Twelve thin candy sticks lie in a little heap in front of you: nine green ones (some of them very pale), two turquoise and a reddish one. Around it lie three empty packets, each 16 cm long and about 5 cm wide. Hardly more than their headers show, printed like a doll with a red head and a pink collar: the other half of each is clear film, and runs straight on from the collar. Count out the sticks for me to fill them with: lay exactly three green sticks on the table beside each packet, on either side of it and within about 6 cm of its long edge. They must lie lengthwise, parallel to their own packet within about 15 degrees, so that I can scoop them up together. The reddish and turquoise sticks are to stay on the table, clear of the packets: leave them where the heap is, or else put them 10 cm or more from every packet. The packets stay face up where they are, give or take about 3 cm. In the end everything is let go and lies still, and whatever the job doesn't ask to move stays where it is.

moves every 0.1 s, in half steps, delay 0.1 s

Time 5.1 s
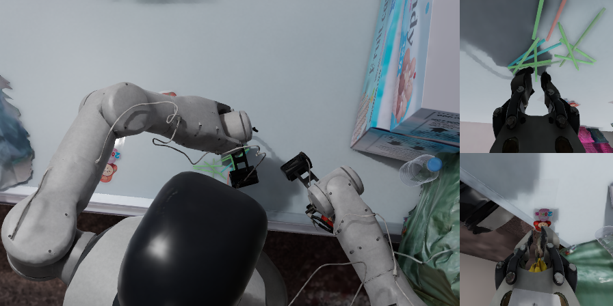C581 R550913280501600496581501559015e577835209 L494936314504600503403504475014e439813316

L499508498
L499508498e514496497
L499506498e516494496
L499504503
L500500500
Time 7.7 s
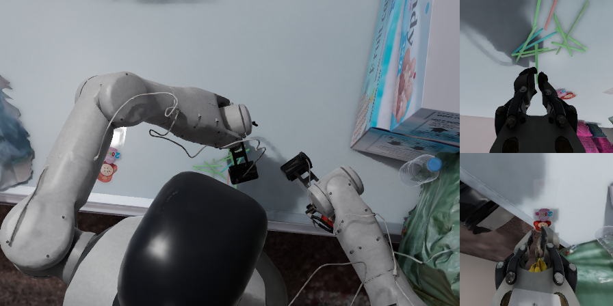C581 R550913280501600496581501559015e577835209 L493927316504600502403504475002e438803320

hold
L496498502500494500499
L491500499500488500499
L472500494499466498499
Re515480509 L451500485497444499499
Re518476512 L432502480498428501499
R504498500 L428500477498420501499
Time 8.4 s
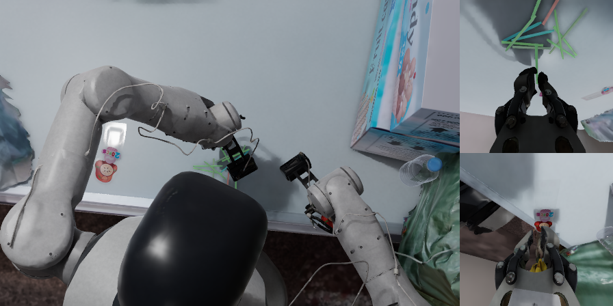C581 R550913280501600496581502559015e578833210 L487927317503600504416505446002e430804322

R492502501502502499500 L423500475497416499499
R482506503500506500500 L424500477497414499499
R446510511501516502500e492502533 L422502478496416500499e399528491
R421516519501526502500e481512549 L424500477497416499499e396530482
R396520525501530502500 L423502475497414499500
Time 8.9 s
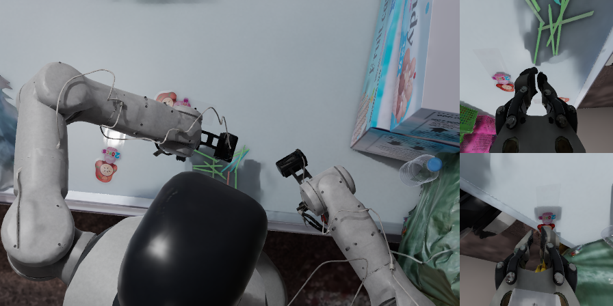C581 R544915281501600497586501551015e576835214 L469927316499600505479505402000e407808322

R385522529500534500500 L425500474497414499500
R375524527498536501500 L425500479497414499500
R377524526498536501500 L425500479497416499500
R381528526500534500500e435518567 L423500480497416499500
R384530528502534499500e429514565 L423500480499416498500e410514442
